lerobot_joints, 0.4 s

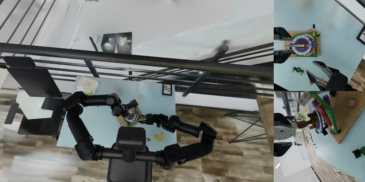R joints -63 -71 103 -128 120 -7 -23, 266 -54 263, -2 89 -45, -96 11 25, 33. L joints -85 41 -84 -122 152 64 69, 299 54 356, 15 -21 -97, -84 -55 -1, 23. Camera 72 -22 1427, 37 1 -93, 8 -100 2
{"right_j1.pos": -63.1, "right_j2.pos": -70.7, "right_j3.pos": 103.2, "right_j4.pos": -128.0, "right_j5.pos": 120.0, "right_j6.pos": -6.5, "right_j7.pos": -22.8, "right_grip.pos": 31, "left_j1.pos": -85.4, "left_j2.pos": 41.0, "left_j3.pos": -83.7, "left_j4.pos": -122.1, "left_j5.pos": 152.1, "left_j6.pos": 64.2, "left_j7.pos": 68.9, "left_grip.pos": 21}

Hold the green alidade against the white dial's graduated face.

{"right_j1.pos": -69.1, "right_j2.pos": -50.1, "right_j3.pos": 103.8, "right_j4.pos": -131.1, "right_j5.pos": 101.4, "right_j6.pos": -47.5, "right_j7.pos": 4.6, "right_grip.pos": 50, "left_j1.pos": -83.9, "left_j2.pos": 50.6, "left_j3.pos": -80.0, "left_j4.pos": -125.0, "left_j5.pos": 149.0, "left_j6.pos": 70.9, "left_j7.pos": 64.4, "left_grip.pos": 22}
